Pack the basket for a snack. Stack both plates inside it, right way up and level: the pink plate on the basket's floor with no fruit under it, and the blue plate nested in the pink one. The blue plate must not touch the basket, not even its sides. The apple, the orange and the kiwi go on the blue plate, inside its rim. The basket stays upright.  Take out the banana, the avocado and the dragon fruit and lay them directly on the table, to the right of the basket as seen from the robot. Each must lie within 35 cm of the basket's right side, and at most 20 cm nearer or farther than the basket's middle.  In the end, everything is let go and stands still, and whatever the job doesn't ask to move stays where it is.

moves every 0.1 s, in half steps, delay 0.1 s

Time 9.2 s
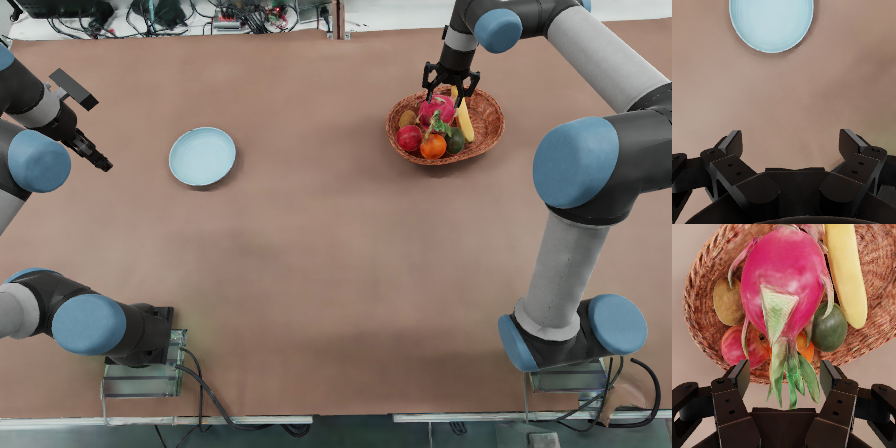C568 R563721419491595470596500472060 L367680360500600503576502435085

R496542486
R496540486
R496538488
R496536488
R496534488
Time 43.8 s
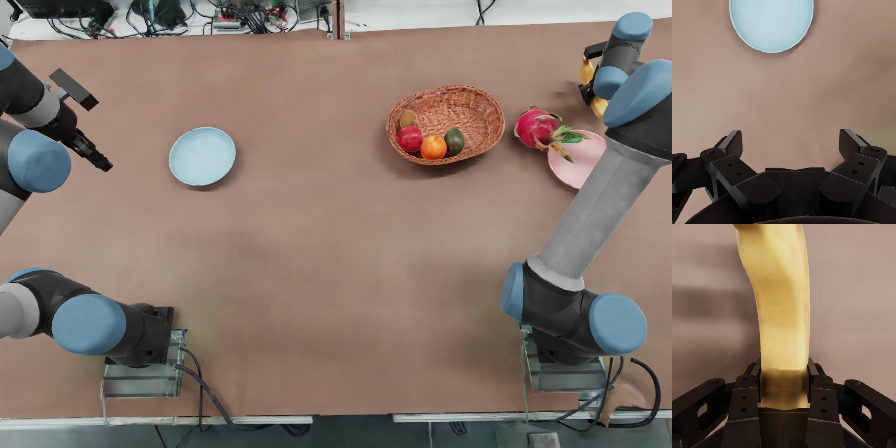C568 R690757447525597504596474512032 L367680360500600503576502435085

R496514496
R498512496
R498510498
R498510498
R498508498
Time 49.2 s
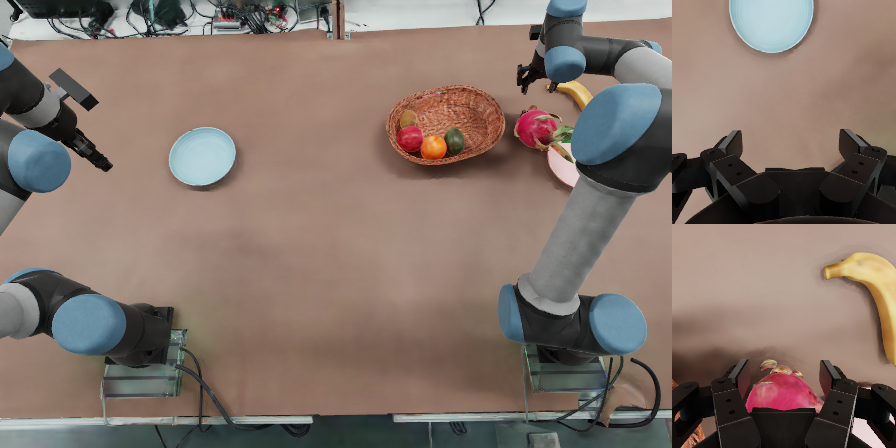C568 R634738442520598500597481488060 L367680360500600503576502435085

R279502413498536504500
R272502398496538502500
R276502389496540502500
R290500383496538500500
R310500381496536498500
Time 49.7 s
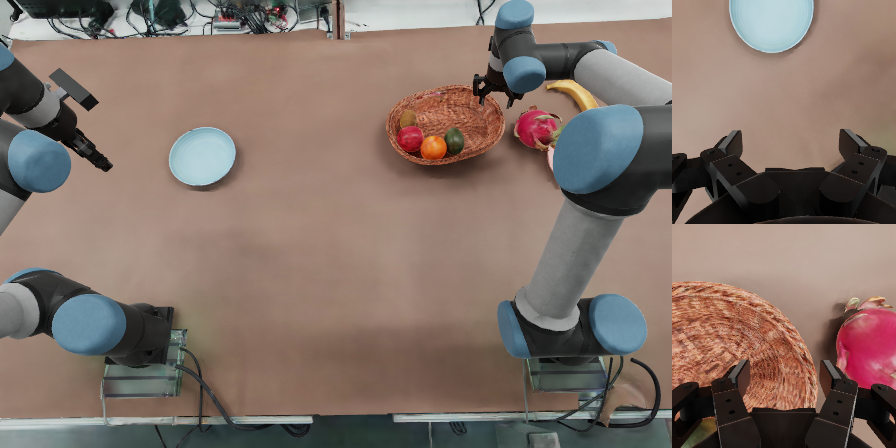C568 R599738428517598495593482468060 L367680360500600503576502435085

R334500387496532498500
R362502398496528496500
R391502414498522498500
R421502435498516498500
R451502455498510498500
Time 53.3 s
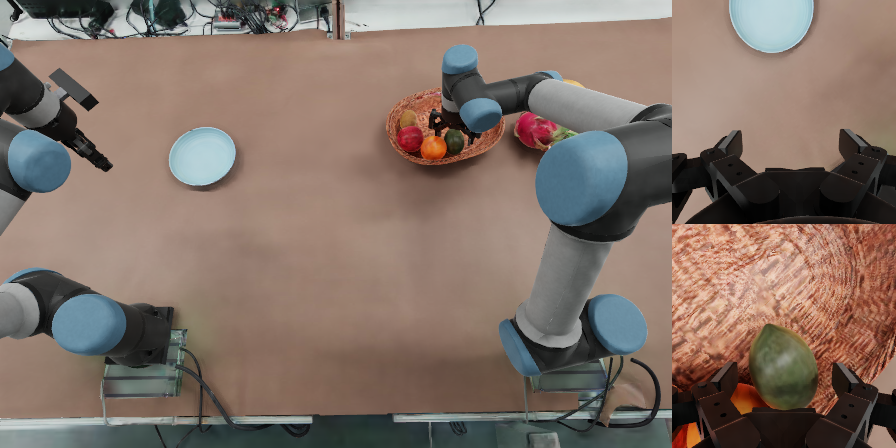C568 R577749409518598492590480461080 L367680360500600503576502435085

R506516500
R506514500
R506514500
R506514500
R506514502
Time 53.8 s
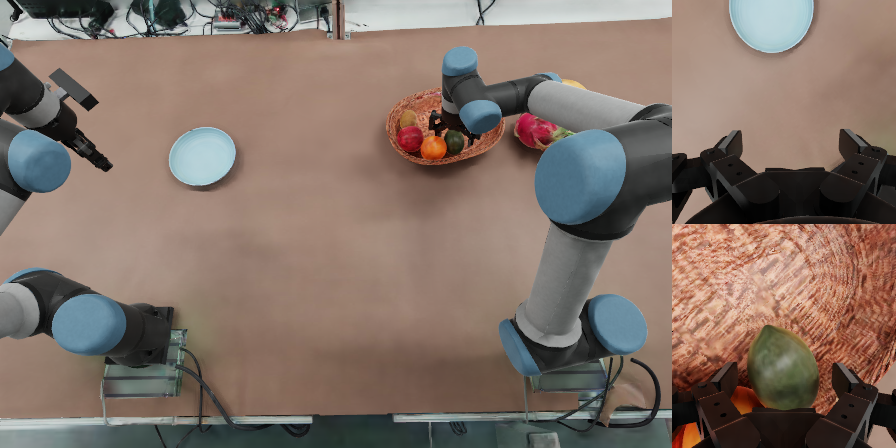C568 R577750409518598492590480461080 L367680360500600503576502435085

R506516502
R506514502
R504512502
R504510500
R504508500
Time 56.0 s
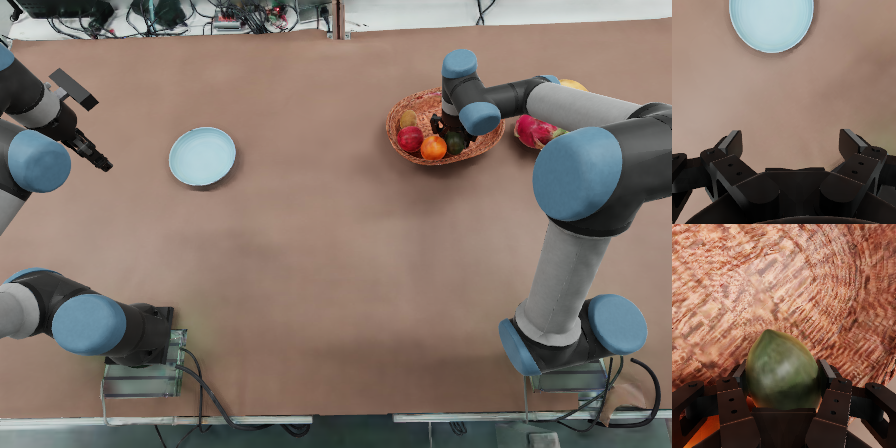C568 R578752409519598492590479461053 L367680360500600503576502435085

R500500500500500500460
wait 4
R500488500
R500476500
R500464500
R500456500
R500450500
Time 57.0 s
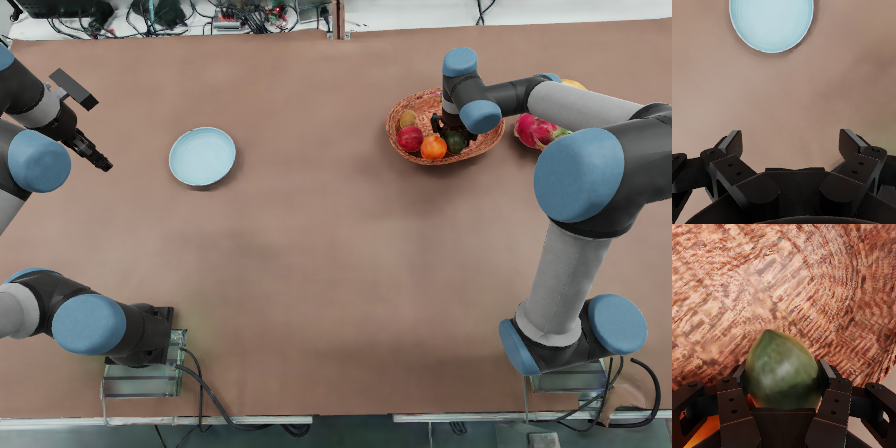C568 R578750409519598492590479461053 L367680360500600503576502435085

R500452500
R500452500
R500450500
R500448502
R500448502
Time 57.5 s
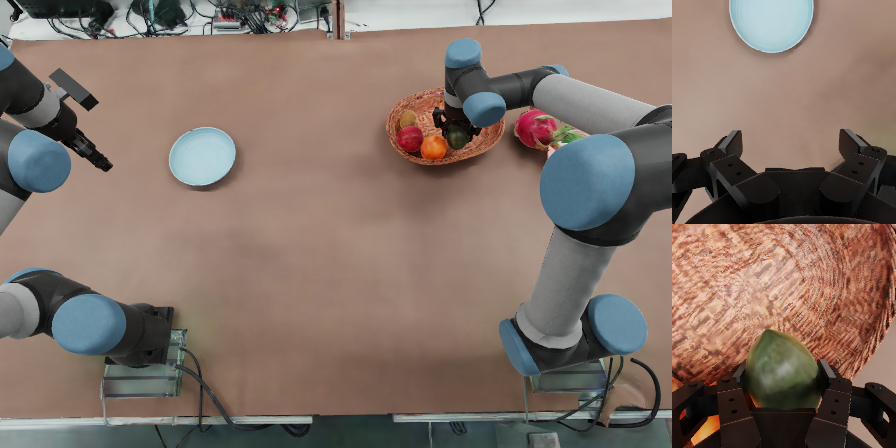C568 R578743409519598491590479461053 L367680360500600503576502435085

R500446502
R500446502
R500446502
R500456500
R500456500
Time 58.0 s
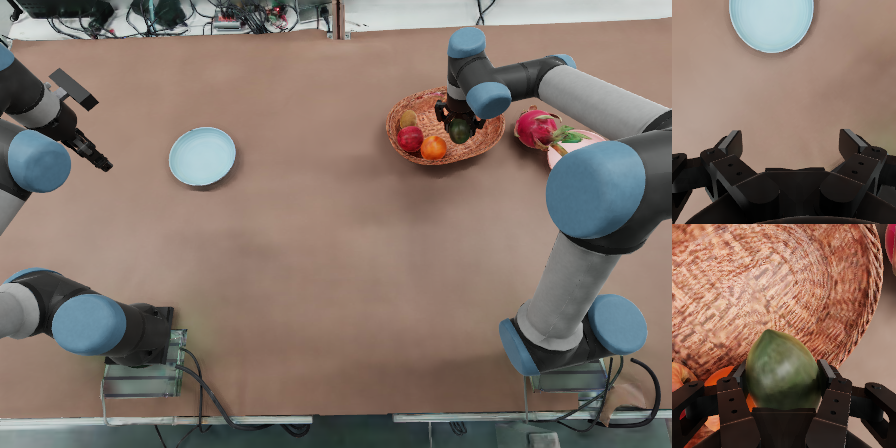C568 R578736409519598491590479461053 L367680360500600503576502435085

R500454500
R500452500
R500448502
R500448502
R500452502
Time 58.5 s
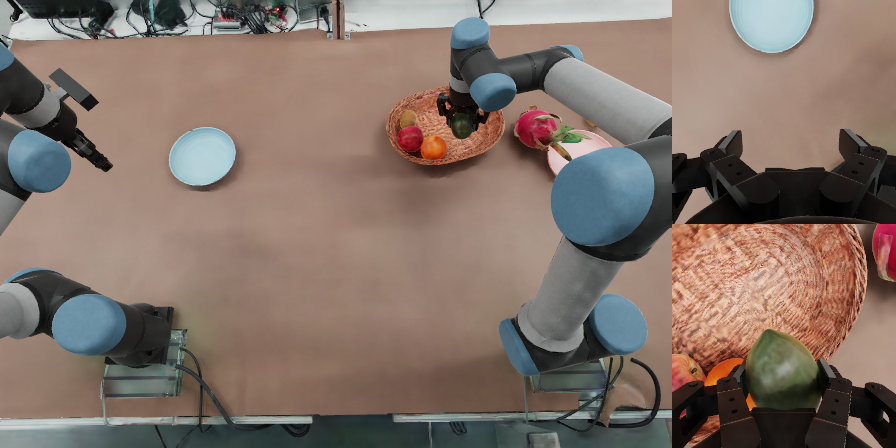C568 R578729409519598491590479461053 L367680360500600503576502435085

R500462502
R500474500
R500484500
R500490500
R500492500
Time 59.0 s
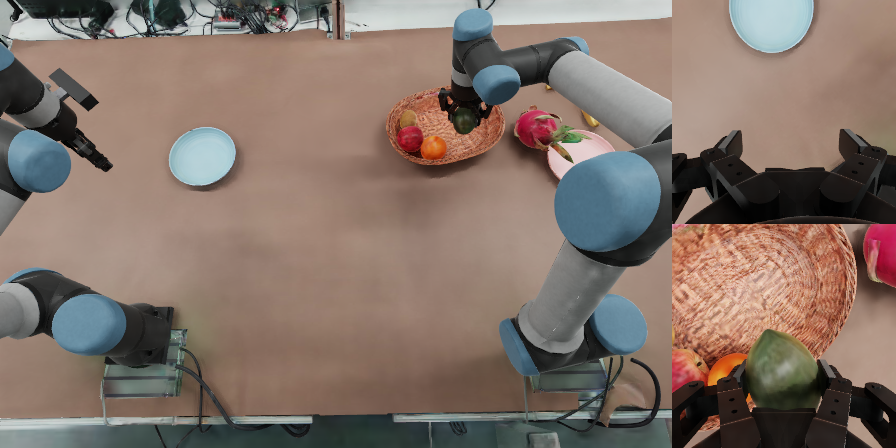C568 R578726409519598491590479461053 L367680360500600503576502435085

R500494502
R500494502
R500496502
hold
hold
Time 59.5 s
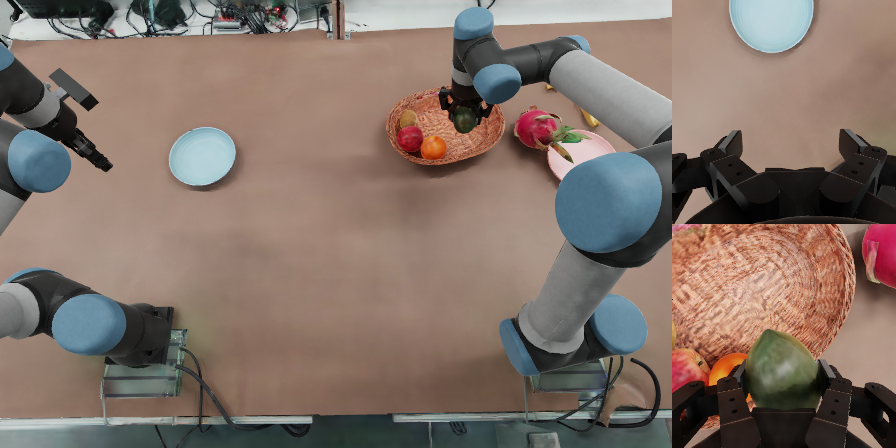C568 R578725409519598492590479461053 L367680360500600503576502435085

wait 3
R506504508500506500490
R520508530502520500490
R545514565502540502490
R576524603502566502490
R612536640502590504490
R650546664500610504490
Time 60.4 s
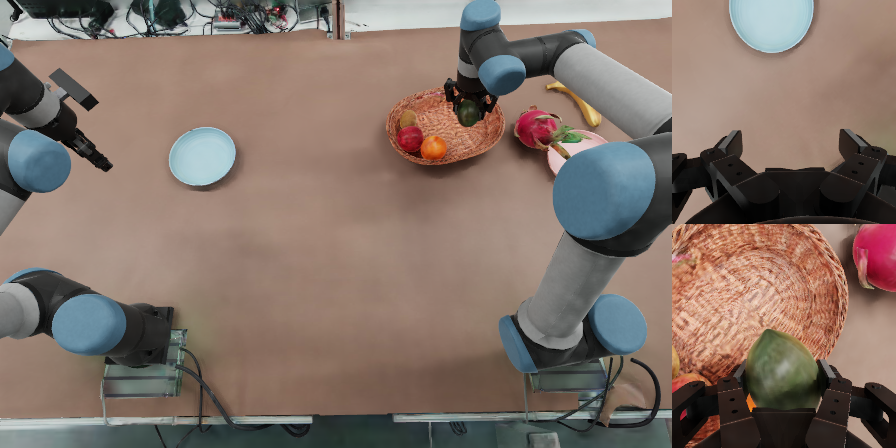C568 R584726418517598490581481444053 L367680360500600503576502435085

R681558679500624502490
R650550638500598502490
R666556637498604500490
R680562627498606500490
R696568625496610500490
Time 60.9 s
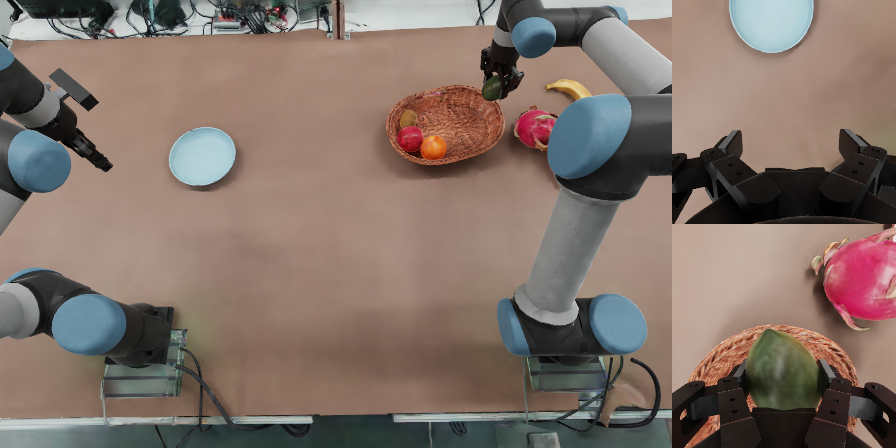C568 R608732442508598484538482409053 L367680360500600503576502435085

R700570613496608500490
R681566593494596500490
R641554566496574500490
R593540539496548500490
R554528521498528502490
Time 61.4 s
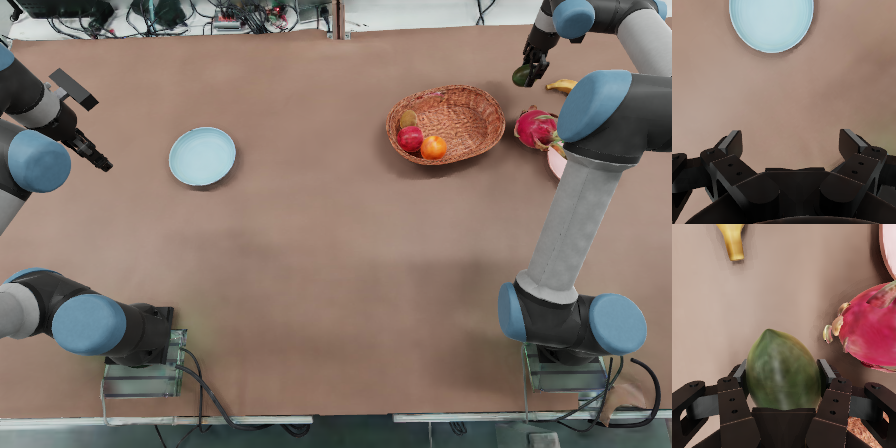C568 R634740457499598480491480402053 L367680360500600503576502435085

R528518510498514502490
R512514504498508502490
R504512502
R502510500
R500508500
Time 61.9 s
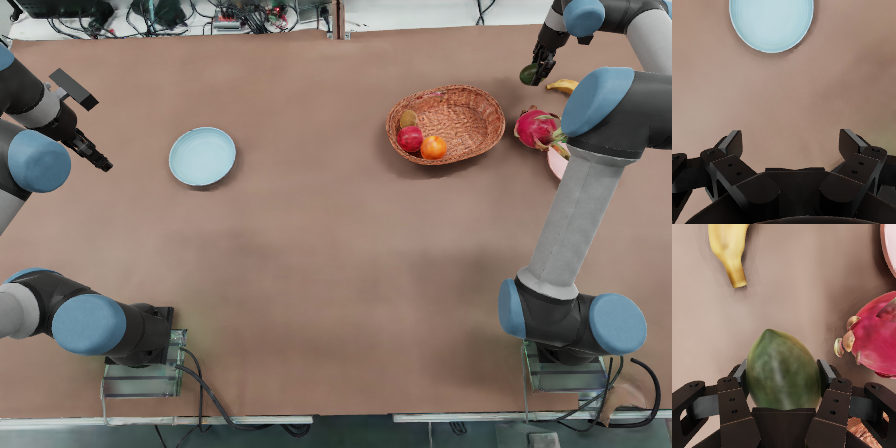C568 R638742458497598480485480403053 L367680360500600503576502435085

R500506498
R498504498
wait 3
R498510500
R500520500
R500528500
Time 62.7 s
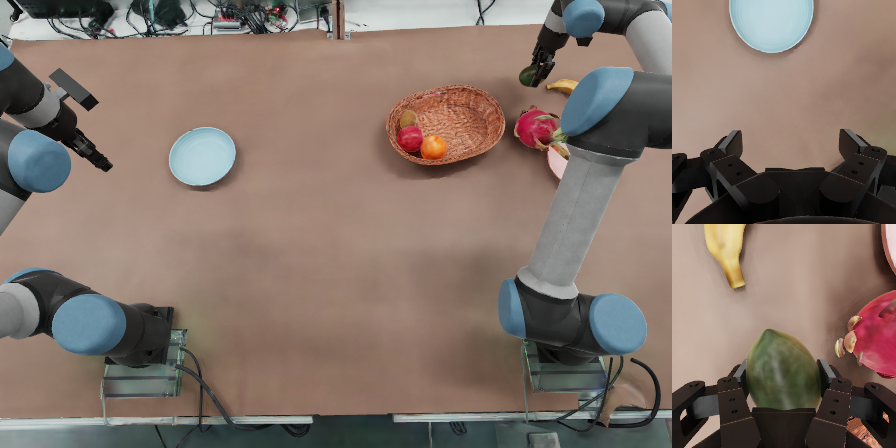C568 R638743458497598480484479403053 L367680360500600503576502435085

R500532500
R500534500
R500532500
R500528500
R500526500
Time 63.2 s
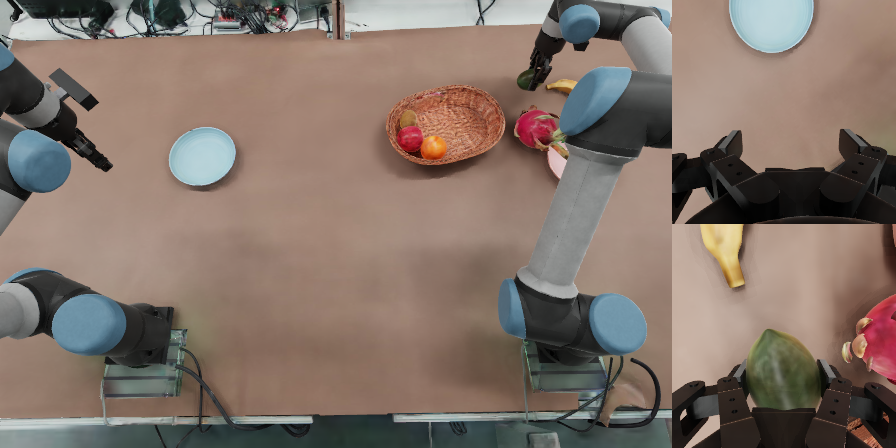C568 R638747458497598480484479403053 L367680360500600503576502435085

R500524500
R500522500
R500520500
R500520500
R500518500
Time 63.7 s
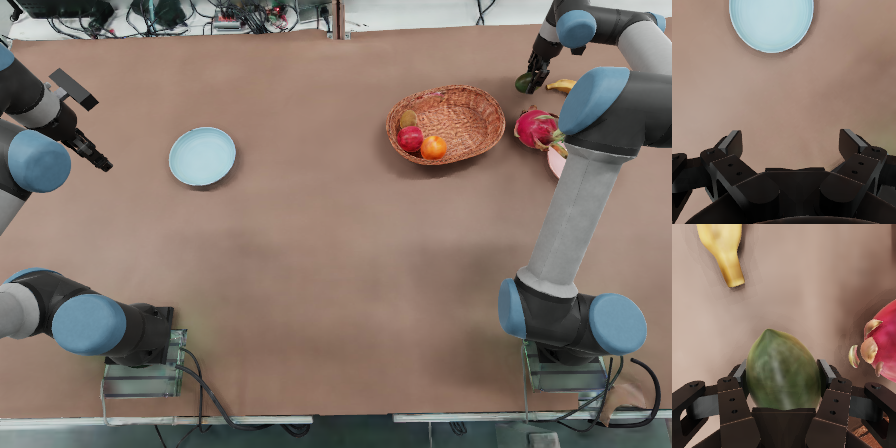C568 R638751458497598480484479403053 L367680360500600503576502435085

R500516500
R500514500
R500512500
R500512500
R500512500
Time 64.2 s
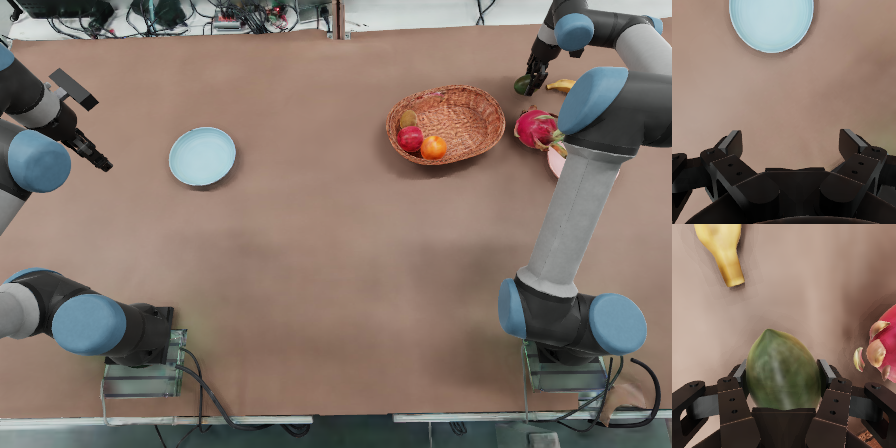C568 R638753458497598480484479403053 L367680360500600503576502435085

R500510500
R500510500
R500510500
R500510500
R500510500
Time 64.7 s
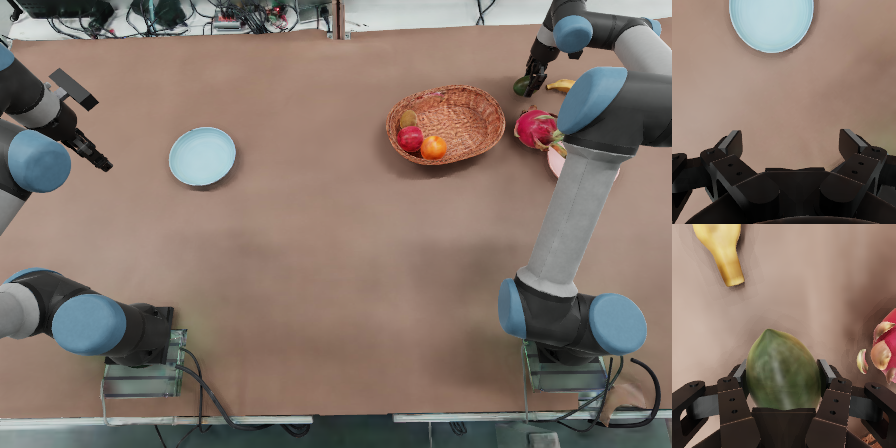C568 R638754458497598480484479403053 L367680360500600503576502435085

R500510500
R500510500
R500510500
R500508500
R498506500
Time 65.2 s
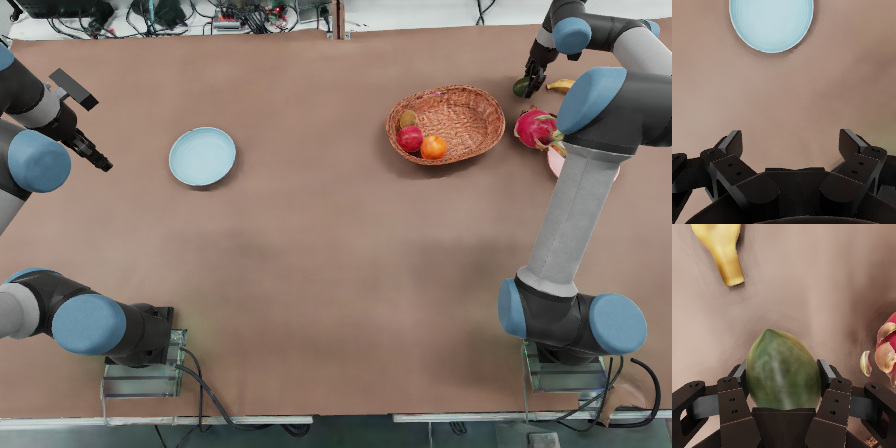C568 R638756458497598480484479403053 L367680360500600503576502435085

R498504500
hold
hold
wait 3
R500498500500498500532
R500498500500498500532
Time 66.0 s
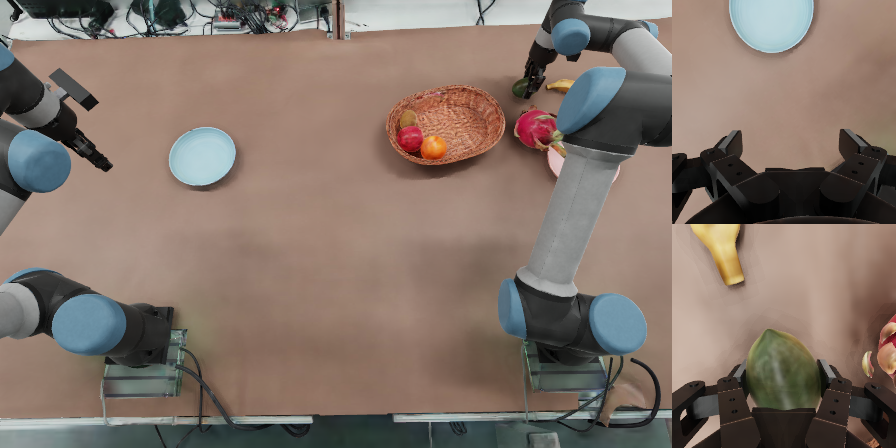C568 R638756458497598480485479403053 L367680360500600503576502435085

R502488502500500500532
R502478504500500500532
R502466506500500500529
R502456510500500500513
R504448512
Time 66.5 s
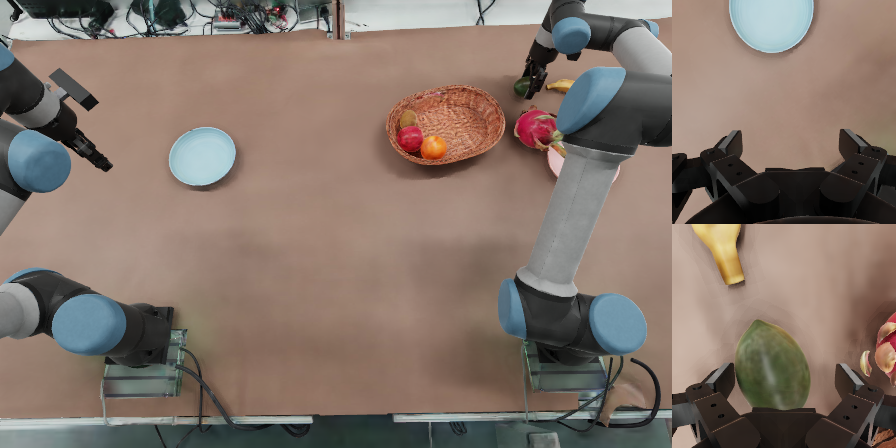C568 R638755458497598479485479403085 L367680360500600503576502435085

R504444514
R504440514
R504438514
R502442512
R502442512
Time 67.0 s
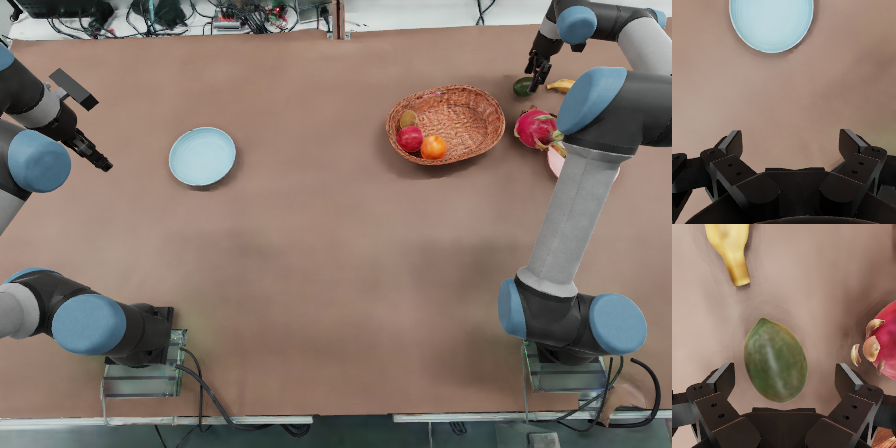C568 R638748459497598478485478404085 L367680360500600503576502435085

R502442512
R502440512
R504438514
R504438514
R504442512
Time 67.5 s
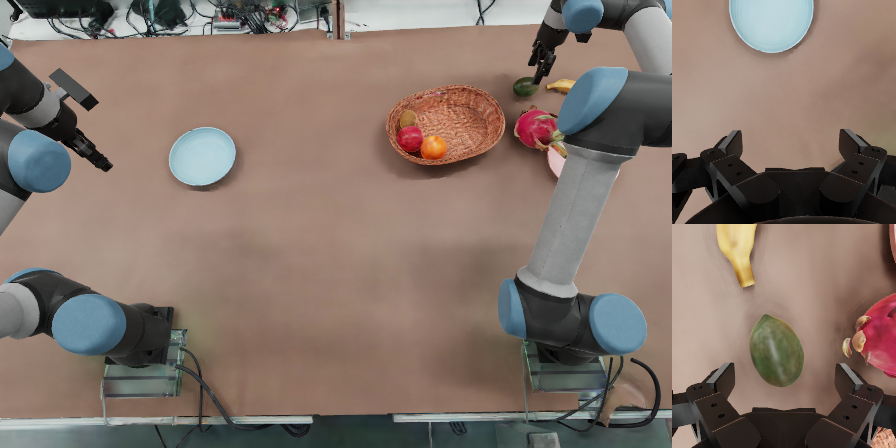C568 R638742461497598478485478404085 L367680360500600503576502435085

R502454510
R502464506
R502474506
R502480504
R502482504
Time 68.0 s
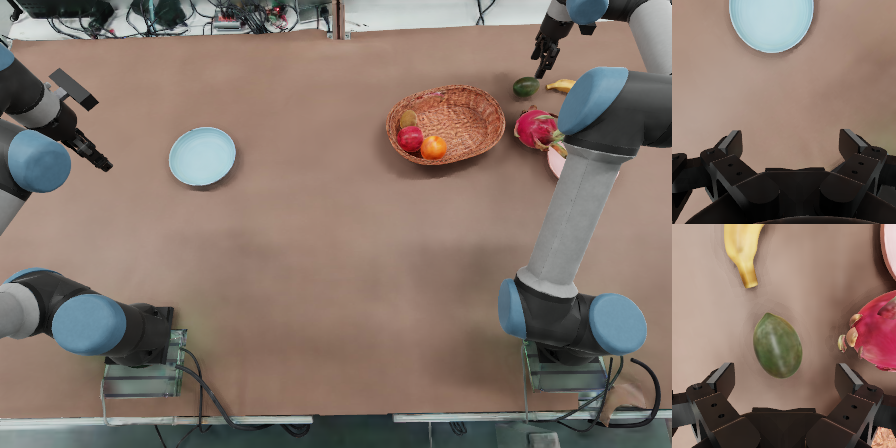C568 R638738462497598478485478404085 L367680360500600503576502435085

R502484502
R500486502
R500490502
R500494502
hold
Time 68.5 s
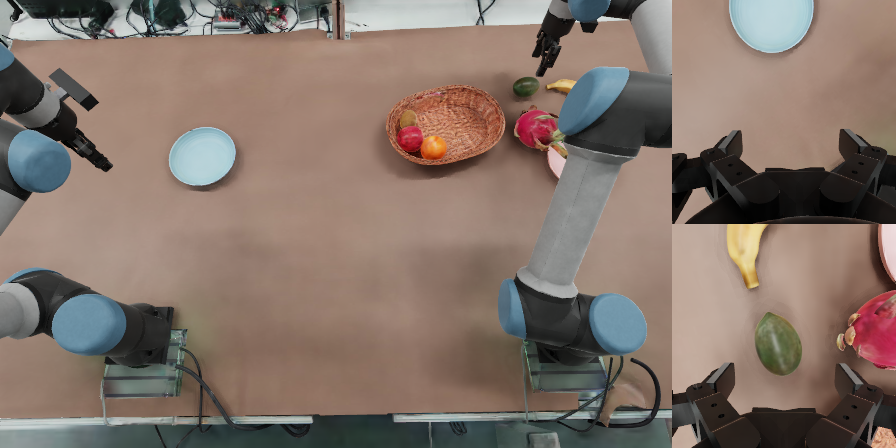C568 R638736462497598479485479403085 L367680360500600503576502435085

hold
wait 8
L504498506
L518492520500496500500
L541482547502492500500
L571470577502486498500
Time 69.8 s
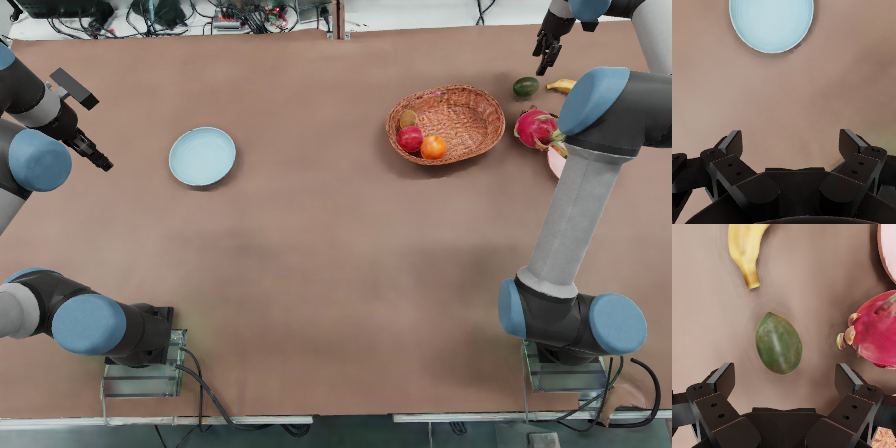C568 R638735462497598480485479403085 L368680361500600503577502436085

L604462610504480498500
L642458638504476498500
L680460663504470498500
L650470632504476498500
L682476643504472496500
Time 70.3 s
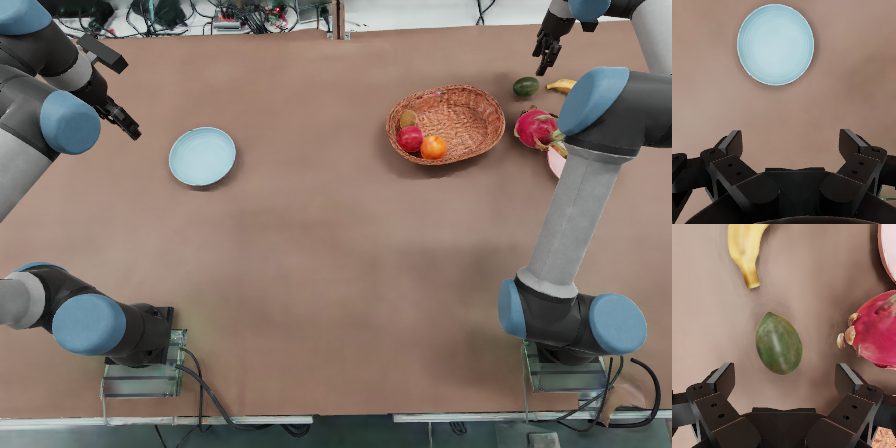C568 R638736462497598479485479403085 L387674380500600504584502446085

L718488653506468496500
L682494623504474496500
L726506635504470496500
L768524638504466494500
L722524609504472494500
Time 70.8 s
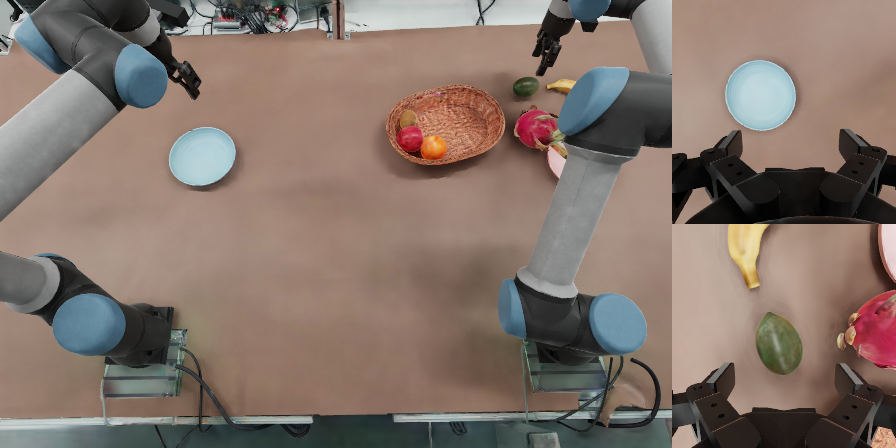C568 R638736462497598479485479403085 L416673400501600506591502459085

L766546610504468494500
L701538577504476494500
L751562578504470494500
L693550555502478494500
L749576554502470494500
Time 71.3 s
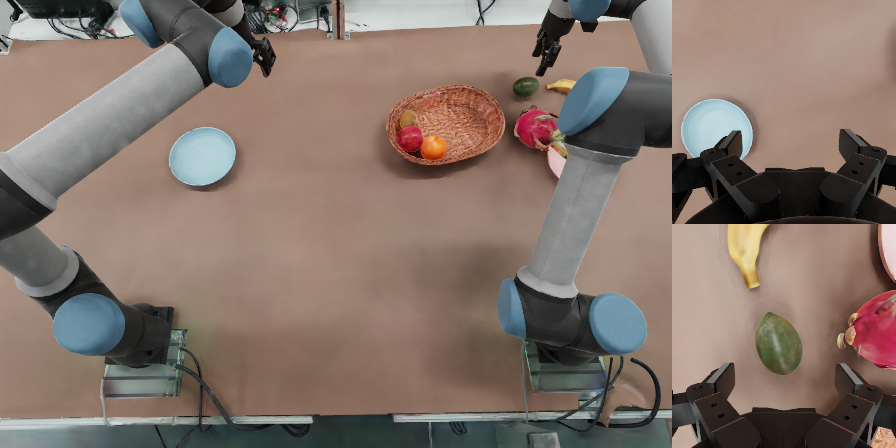C568 R638736462497598479485479403085 L452679414503600508596499473085

L693562537502478494500
L748590532502472494500
L692574521502478494500
L742604512500472492500
L686582505500478494500
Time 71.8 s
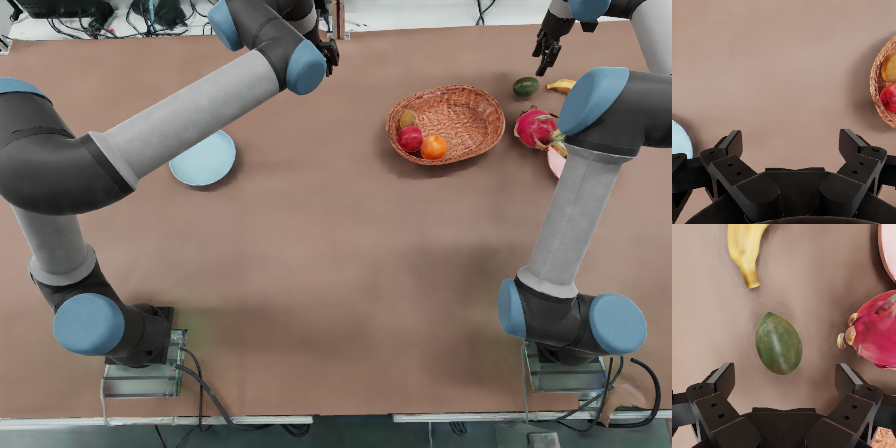C568 R638736462497598479485479403085 L484690419505599510599496486085

L730612492500474492500
L760640472500470492500
L714618473500476494500
L733640456500472492500
L669604463500480494500
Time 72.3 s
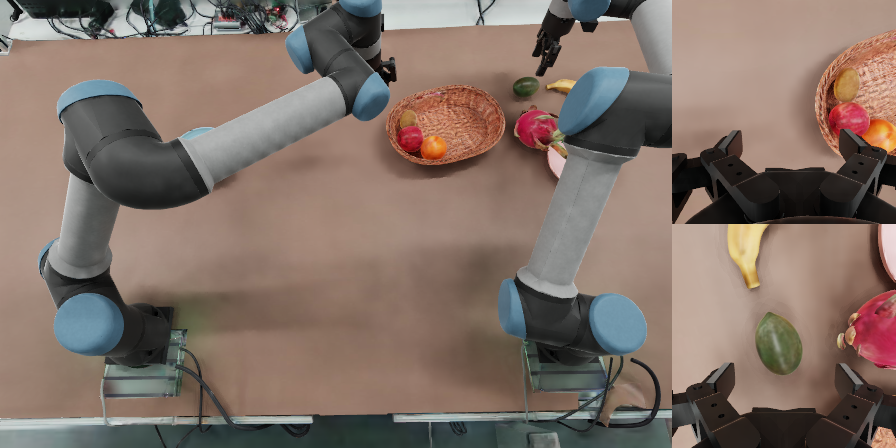C568 R638736462497598479485479403085 L515706418507599510600493498085

L683622449500478492500
L687634435498476492500
L691644423498476492500
L677642419498476492500
L649626426498480494500
